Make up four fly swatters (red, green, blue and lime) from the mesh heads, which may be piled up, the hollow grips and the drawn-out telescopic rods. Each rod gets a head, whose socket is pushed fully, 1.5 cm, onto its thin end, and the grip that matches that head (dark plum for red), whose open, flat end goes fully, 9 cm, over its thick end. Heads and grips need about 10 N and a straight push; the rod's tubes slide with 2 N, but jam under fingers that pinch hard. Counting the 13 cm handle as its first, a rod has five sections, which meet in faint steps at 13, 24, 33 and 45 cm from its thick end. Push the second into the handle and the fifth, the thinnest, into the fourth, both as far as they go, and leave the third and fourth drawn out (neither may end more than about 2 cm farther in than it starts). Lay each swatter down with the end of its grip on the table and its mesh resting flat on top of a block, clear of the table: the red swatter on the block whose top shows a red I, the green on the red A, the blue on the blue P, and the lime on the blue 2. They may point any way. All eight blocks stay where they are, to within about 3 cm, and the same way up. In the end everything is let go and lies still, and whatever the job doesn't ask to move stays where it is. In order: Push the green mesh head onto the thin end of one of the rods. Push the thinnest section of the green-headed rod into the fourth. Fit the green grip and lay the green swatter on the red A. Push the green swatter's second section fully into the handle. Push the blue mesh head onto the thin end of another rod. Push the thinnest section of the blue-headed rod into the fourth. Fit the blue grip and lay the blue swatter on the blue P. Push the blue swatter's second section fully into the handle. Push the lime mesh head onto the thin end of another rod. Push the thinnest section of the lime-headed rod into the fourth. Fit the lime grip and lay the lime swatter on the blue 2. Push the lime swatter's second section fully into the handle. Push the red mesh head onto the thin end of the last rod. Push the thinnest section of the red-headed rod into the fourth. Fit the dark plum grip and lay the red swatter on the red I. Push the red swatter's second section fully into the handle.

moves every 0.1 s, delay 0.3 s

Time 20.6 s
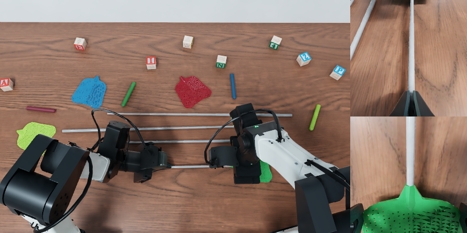C566 R537719304498600500499499600086 L489720306588548499499500400006

R476499504499501506490
R476499505499500506490
R475499505499500507490
R474499505498499508490
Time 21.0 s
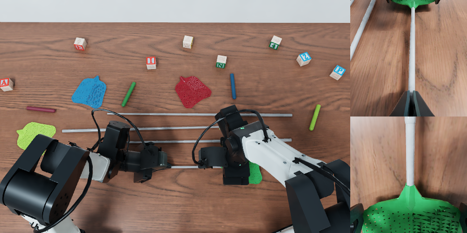C566 R532720304498600500501500600086 L489720306587549500500500400006

R473498505498499509490
R472498505498498510490
R471497505499498510490
R472497505499498510490
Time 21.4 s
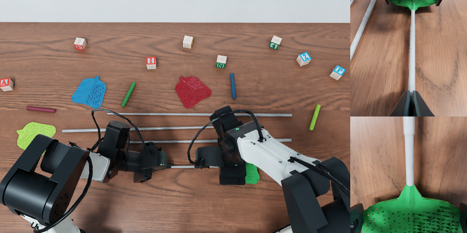C566 R530720305499600501502499600086 L489721306587549500500500400006

R474497504498498510490
R476497504498498510490
R477497504498498510490
R478497504498499509490
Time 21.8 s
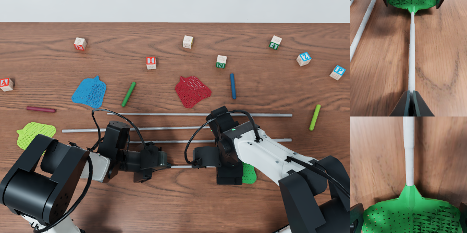C566 R529720305499600502501498600086 L489721306587549500500500400006

R479497504498499509490
R483498503498499508490
R484497502498499508490 L500498499
R485497500498499507490 L501498498
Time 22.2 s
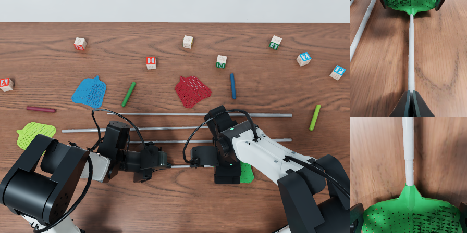C566 R527720306497600501501499600086 L489721306587549500500500400006

R487497500499499507490 L501498498
R490497500499499505490 L502498498
R492497500499499504490 L501498498
R493497500500499504490 L501499498
